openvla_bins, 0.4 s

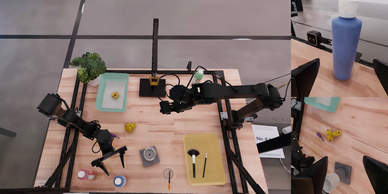R 98 64 844, -58 32 75, 78 -6 62, 49. L -147 356 866, 41 90 -10, -90 39 -19, 76. Camera 1025, -1 -43 -90

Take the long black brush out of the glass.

128 128 128 128 128 128 160 147 107 120 139 135 111 243
